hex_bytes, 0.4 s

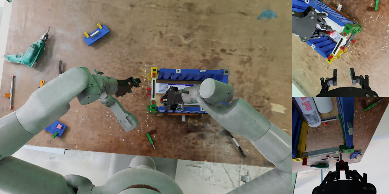R 68 882 93, -52 85 -1, -12 -8 -99, 11. L -49 816 130, 43 89 12, -76 43 -49, 29. Camera 1150, 0 99 12, 100 0 0

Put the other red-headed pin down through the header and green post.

78982E883806859737FFF80080080080080080091C
